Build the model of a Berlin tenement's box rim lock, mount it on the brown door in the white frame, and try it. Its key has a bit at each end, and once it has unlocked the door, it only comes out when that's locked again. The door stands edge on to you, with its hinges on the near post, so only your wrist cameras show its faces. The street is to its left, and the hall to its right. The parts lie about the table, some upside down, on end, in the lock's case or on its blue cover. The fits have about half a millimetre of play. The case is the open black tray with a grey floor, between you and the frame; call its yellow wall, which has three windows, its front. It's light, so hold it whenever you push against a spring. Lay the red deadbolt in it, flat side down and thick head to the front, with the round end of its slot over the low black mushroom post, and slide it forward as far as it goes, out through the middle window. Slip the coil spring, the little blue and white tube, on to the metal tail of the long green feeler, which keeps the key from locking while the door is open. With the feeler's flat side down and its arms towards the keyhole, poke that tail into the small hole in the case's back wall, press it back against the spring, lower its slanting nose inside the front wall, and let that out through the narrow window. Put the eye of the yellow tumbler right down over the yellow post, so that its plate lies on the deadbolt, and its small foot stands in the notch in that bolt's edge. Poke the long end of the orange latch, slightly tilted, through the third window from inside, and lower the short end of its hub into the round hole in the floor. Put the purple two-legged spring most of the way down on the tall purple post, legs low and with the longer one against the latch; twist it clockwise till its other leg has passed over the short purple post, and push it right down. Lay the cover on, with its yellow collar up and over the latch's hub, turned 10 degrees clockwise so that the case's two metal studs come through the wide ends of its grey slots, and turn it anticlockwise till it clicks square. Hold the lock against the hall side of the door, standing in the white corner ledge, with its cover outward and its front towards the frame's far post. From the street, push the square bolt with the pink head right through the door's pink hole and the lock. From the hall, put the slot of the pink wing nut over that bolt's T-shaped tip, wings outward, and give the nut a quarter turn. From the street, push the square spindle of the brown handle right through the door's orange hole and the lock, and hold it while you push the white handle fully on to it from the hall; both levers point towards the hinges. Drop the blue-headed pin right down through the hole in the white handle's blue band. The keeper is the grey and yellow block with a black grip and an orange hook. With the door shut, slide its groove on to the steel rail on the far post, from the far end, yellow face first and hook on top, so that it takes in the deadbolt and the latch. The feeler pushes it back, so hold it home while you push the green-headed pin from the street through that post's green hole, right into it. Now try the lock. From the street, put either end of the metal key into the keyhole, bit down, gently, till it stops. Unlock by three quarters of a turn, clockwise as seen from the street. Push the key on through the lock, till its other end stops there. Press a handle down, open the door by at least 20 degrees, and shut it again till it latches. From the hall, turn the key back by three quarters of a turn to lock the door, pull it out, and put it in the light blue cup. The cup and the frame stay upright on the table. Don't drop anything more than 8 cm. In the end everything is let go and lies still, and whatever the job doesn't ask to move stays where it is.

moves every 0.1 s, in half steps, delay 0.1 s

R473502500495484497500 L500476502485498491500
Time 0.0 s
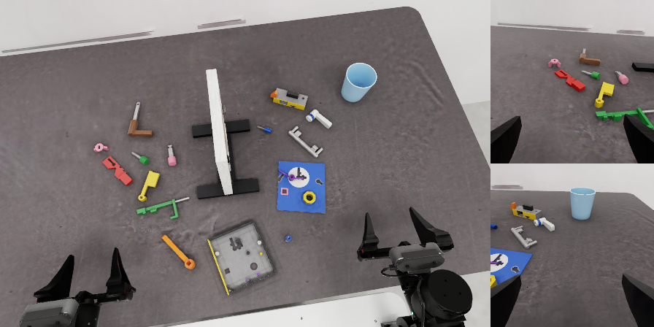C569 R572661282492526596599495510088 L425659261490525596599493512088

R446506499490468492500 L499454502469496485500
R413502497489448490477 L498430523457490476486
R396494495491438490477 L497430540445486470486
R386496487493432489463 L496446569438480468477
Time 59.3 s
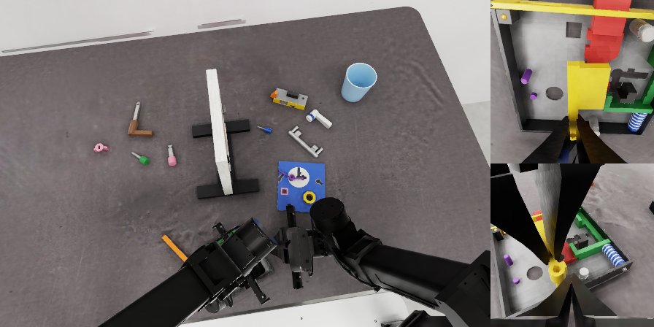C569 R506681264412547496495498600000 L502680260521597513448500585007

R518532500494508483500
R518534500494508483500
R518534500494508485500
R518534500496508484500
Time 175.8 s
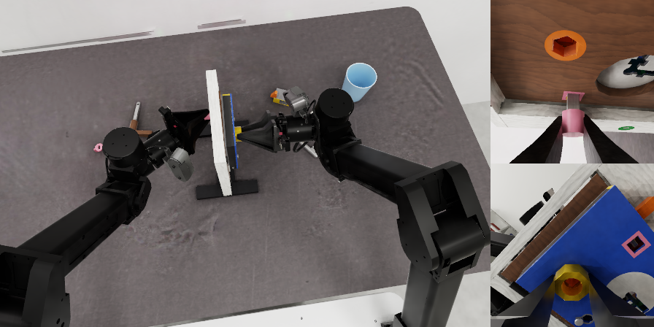C569 R495643317400499491493569572028 L480648331574509567502599485018

L489518505499496502490
L489514505507496502490
L488512503511496503490
L489510505513496503490
L489510505509498504490
L491510504505498505490
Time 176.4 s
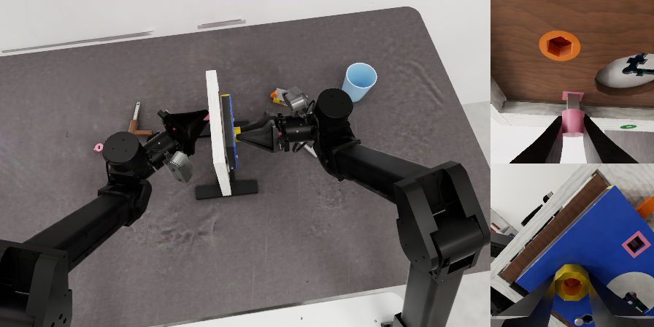C569 R495643317400499491493569572028 L480648331574505567502599490018

L491510504503496503490
L491510504
L491510506
L491510506
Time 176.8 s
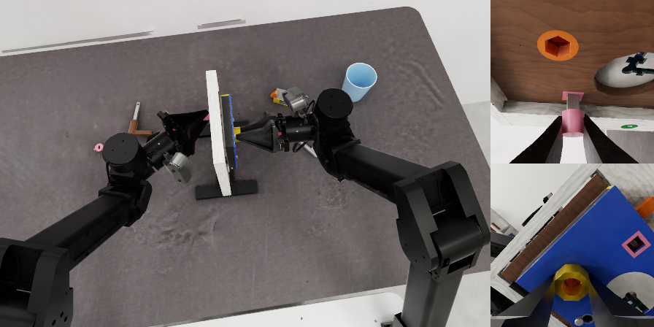C569 R495643317400499491493569572028 L480648331574504567503600491018

L491510504
L491510504
L491510504
L500512500496500501490
L507516496492502500490
L515514494492504500490
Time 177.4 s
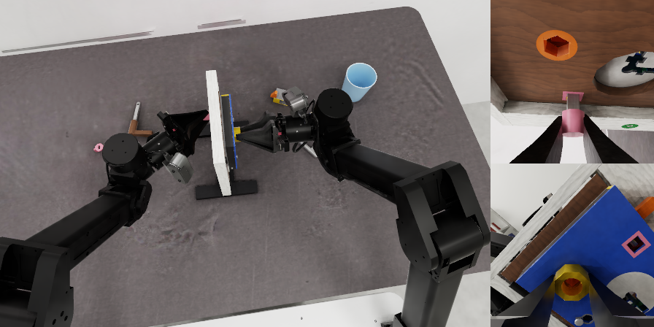C569 R495643317400499491492569572028 L480648331574504567502600492018

L523514492494506499490
L521514493494506501490
L523512492494504501490
L525514492496504501490
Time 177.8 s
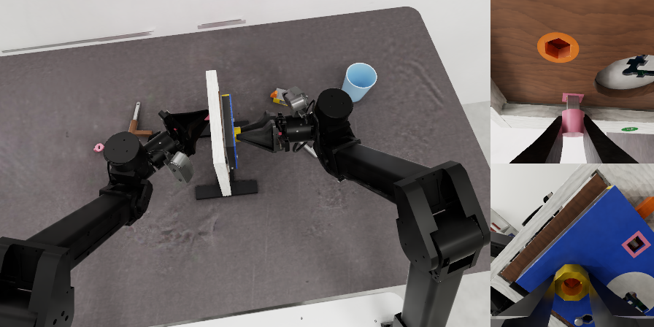C569 R495643317400499491492569572028 L481648331575504567503600491018

L525510492
L525506494
L529504493498506500490
L531504490500508500490
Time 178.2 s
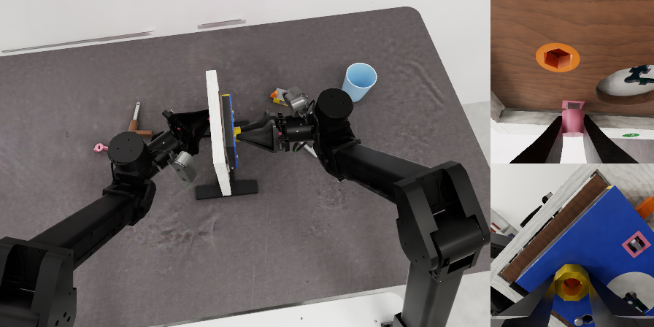C569 R495643317400499491493569572028 L483648331574505567503599490018

L526502489500508500490
L522502490500508500490
L520502489498508500490
L520502489500508500490
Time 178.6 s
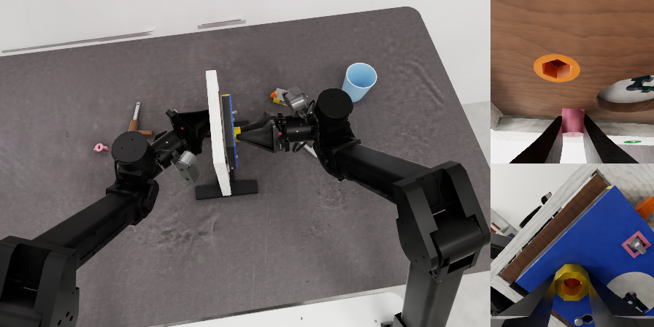C569 R495643317400499491493569572028 L484648332574505567503600490018

L520502489500508500490
L520502489500508500490
L520502489500508500490
L520502489500508500490
L520502489500508500490
L515502492500506500490
L509500496500504500490
L503500497500502500490
R500500500 L504500499
R500500500500500500514 L504500499
R500500500500500500513 L503500497
R500500500500500500510 L503500497
R499502496 L504500499
R499504496 L504500499
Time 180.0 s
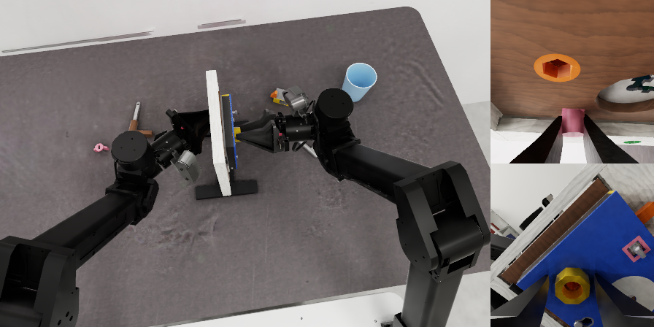C569 R495643318400498492493568573039 L484648332575505566503599490018

R500504498 L503500497
R500502498 L503500497
R501502496 L504500499
R501502496 L504500499
hold
